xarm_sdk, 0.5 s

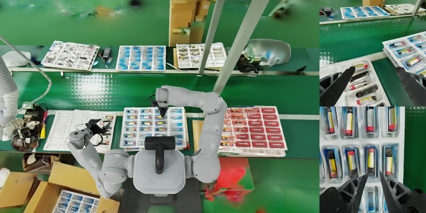R 429 -9 135, 3 4 -100, 100 -5 2, 28. L 355 395 148, 73 -34 -59, -38 -92 6, 82. Camera -145 -16 1280, 48 2 -88, 1 -100 -2
right.set_servo_cartesian([429.4, -9.1, 135.3, 178.7, -2.6, 87.1])
right.set_gripper_position(288)
left.set_servo_cartesian([355.4, 395.0, 147.6, 174.6, -53.7, -18.0])
left.set_gripper_position(850)

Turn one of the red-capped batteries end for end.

right.set_servo_cartesian([430.3, -1.4, 135.6, 180.2, 0.0, 89.6])
right.set_gripper_position(283)
